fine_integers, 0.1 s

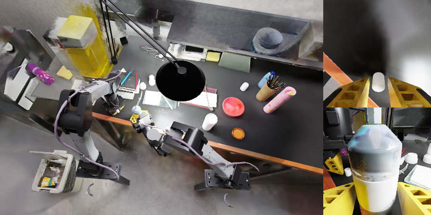R 289 151 52, 81 58 0, 58 -81 0, 52. L 325 280 20, -2 0 -100, 77 -64 -2, 24. Camera -99 -1 908, 46 3 -89, 7 -100 0
28876,15133,5189,-18692,-5965,-18651,5172,32500,27967,1975,-28344,-13308,291,2365

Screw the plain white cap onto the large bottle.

28870,15163,5184,-18692,-5979,-18650,3588,32500,27958,2189,-28331,-13297,181,594
